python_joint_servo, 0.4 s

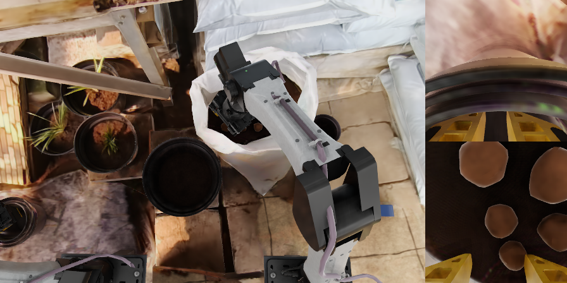R joints 24 124 96 -58 -10 74, 381 -50 199, 0 19 -98, -76 -64 -12, 41. L joints 71 136 69 -23 0 33, 113 595 20, -1 1 -100, 63 -78 -1, 16. Camera 166 -21 881, 22 1 -97, 1 -100 -1
right.servo_j([0.415, 2.158, 1.674, -1.014, -0.168, 1.284])
right.gripper.move(0.041)
left.servo_j([1.246, 2.367, 1.204, -0.408, -0.001, 0.567])
left.gripper.move(0.016)

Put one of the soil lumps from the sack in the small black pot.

right.servo_j([0.409, 2.179, 1.649, -1.019, -0.187, 1.271])
right.gripper.move(0.038)
left.servo_j([1.250, 2.369, 1.189, -0.408, -0.001, 0.571])
